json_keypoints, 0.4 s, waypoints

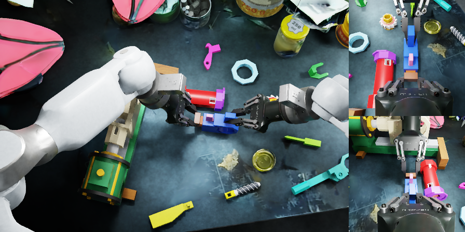R 429 -186 77, 25 67 -70, 93 -36 -1, 14. L 458 -111 41, -18 -47 -86, -93 36 0, 30. Camera 91 33 1278, 30 -7 -95, -23 -97 0
{"right": {"points": [399.2, -266.5, 160.7, 413.2, -180.1, 76.9, 444.9, -192.2, 76.5]}, "left": {"points": [480.0, -54.6, 144.7, 434.6, -102.2, 41.2, 481.1, -120.2, 41.1]}}

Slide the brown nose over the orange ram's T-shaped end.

{"right": {"points": [399.5, -266.8, 160.9, 419.9, -182.8, 77.0, 438.6, -190.0, 76.8]}, "left": {"points": [477.9, -60.5, 144.6, 446.0, -113.7, 41.4, 464.6, -121.0, 41.4]}}
